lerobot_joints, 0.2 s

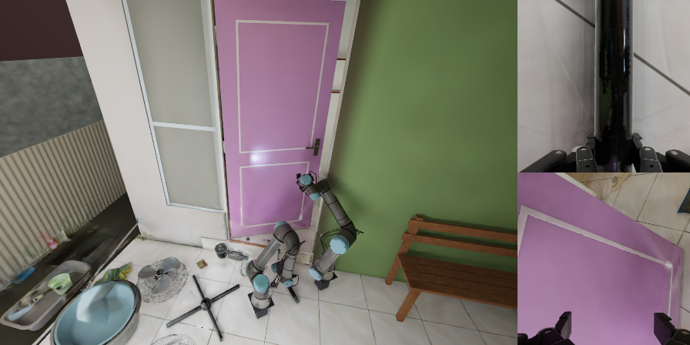R joints 111 -106 62 -87 -125 -72, 366 -184 920, 71 -34 -62, -66 1 -75, 88. L joints 1 -53 148 -184 -91 -89, 135 -16 23, -2 0 -100, 0 100 0, 39. Camera -954 787 1932, 79 -36 -50, -40 -91 2
{"right_j1.pos": 111.2, "right_j2.pos": -106.1, "right_j3.pos": 62.3, "right_j4.pos": -87.2, "right_j5.pos": -124.9, "right_j6.pos": -72.4, "right_grip.pos": 100, "left_j1.pos": 1.3, "left_j2.pos": -53.5, "left_j3.pos": 147.6, "left_j4.pos": -184.2, "left_j5.pos": -91.3, "left_j6.pos": -88.7, "left_grip.pos": 44}

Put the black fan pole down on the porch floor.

{"right_j1.pos": 111.2, "right_j2.pos": -106.1, "right_j3.pos": 62.3, "right_j4.pos": -87.2, "right_j5.pos": -124.9, "right_j6.pos": -72.4, "right_grip.pos": 100, "left_j1.pos": 1.3, "left_j2.pos": -54.6, "left_j3.pos": 147.7, "left_j4.pos": -183.2, "left_j5.pos": -91.3, "left_j6.pos": -88.7, "left_grip.pos": 67}
